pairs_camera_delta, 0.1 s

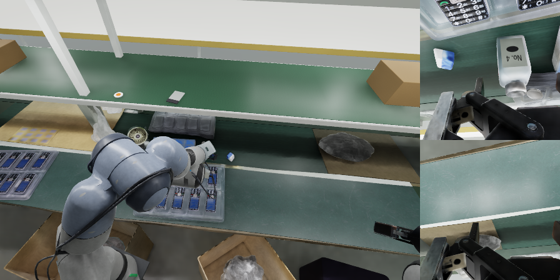R 532 269 564, 15 26 95, -95 -23 21, 88. L -24 77 1108, 19 2 98, -96 -22 19, 88. Camera 987, 2 -67 -75

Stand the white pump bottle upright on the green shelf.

L: position x=-3 y=-3 z=+5 rotation rx=+0.9 ry=-0.9 rz=-0.4 grip=+1
